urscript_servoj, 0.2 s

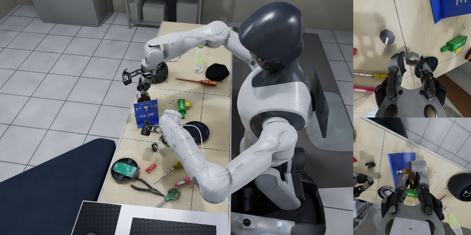R joints 33 -78 -34 -53 35 9 66, 605 -108 183, 28 13 -95, 40 -91 0, 15. L joints 2 -47 -6 -99 -26 41 -53, 445 77 79, 15 -40 -91, -13 -91 38, 35. Camera 291 835 1122, 9 -64 -76, -99 -15 1
servoj([0.5797, -1.3602, -0.5878, -0.9219, 0.6183, 0.1607, 1.1595]) # right
rq_move(223) # right
servoj([0.0283, -0.8260, -0.0963, -1.7266, -0.4468, 0.7139, -0.9327]) # left
rq_move(181) # left

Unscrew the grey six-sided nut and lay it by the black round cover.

rq_move(255) # right
servoj([-0.0612, -0.8945, -0.0103, -1.6991, -0.3665, 0.7465, -1.0628]) # left
rq_move(255) # left
